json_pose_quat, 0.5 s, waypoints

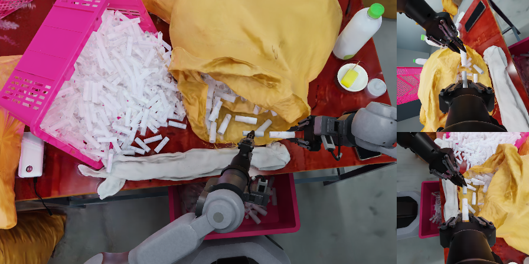R 448 -165 154, 22 38 -90, 97 -15 17, 19. L 462 -63 155, 69 -42 -59, -60 13 -79, 14. Camera 241 120 1144, 24 -3 -97, -12 -99 0
{"right": {"position": [0.448, -0.165, 0.154], "rotation": [0.072, -0.729, -0.647, -0.212], "gripper": 0.019}, "left": {"position": [0.462, -0.063, 0.155], "rotation": [0.179, -0.514, 0.729, -0.415], "gripper": 0.014}}

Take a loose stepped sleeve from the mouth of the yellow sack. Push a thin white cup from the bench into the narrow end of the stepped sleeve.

{"right": {"position": [0.450, -0.164, 0.155], "rotation": [0.072, -0.728, -0.647, -0.214], "gripper": 0.000}, "left": {"position": [0.461, -0.064, 0.158], "rotation": [0.175, -0.516, 0.728, -0.417], "gripper": 0.000}}
